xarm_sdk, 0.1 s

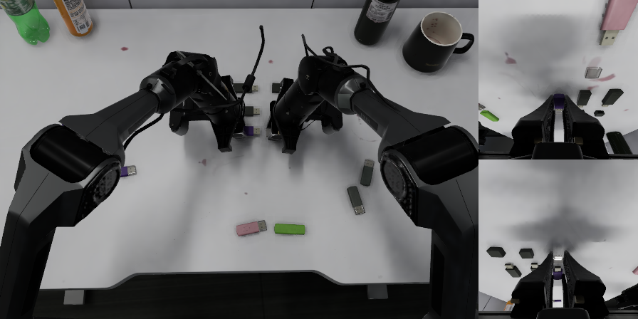R 392 -88 15, 0 27 -96, -100 1 1, 17. L 393 -16 22, 0 -35 -94, 100 -1 1, 18. Camera 0 -1 852, 37 -2 -93, 0 -100 2
right.set_servo_cartesian([391.9, -88.1, 14.6, 179.6, 15.6, -91.0])
right.set_gripper_position(145)
left.set_servo_cartesian([393.2, -16.5, 21.7, 179.5, 20.6, 89.1])
left.set_gripper_position(156)

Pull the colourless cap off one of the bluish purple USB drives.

right.set_servo_cartesian([393.7, -101.4, 10.5, 179.8, 15.0, -90.7])
right.set_gripper_position(65)
left.set_servo_cartesian([395.0, -13.3, 13.6, 179.6, 20.5, 89.9])
left.set_gripper_position(52)
